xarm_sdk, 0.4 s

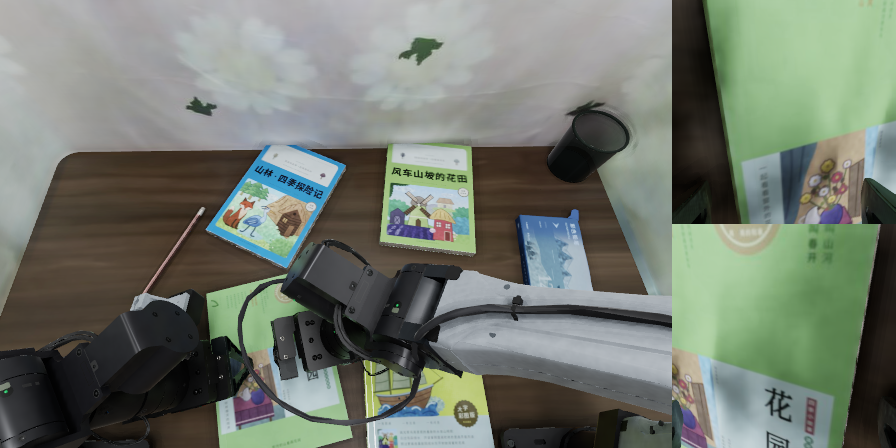R 140 20 34, -1 43 -90, 23 -88 -42, 98. L 111 140 33, 19 -40 -90, 16 -89 43, 74. Camera 56 -3 565, 45 -2 -89, -2 -100 1
right.set_servo_cartesian([140.4, 19.6, 34.2, -155.1, -5.3, 12.5])
right.set_gripper_position(850)
left.set_servo_cartesian([111.3, 140.2, 32.9, 154.6, -6.1, 12.8])
left.set_gripper_position(640)

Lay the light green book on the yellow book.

right.set_servo_cartesian([142.0, 20.1, 31.3, -155.9, -5.3, 12.6])
left.set_servo_cartesian([110.2, 142.7, 27.4, 156.5, -4.9, 12.6])
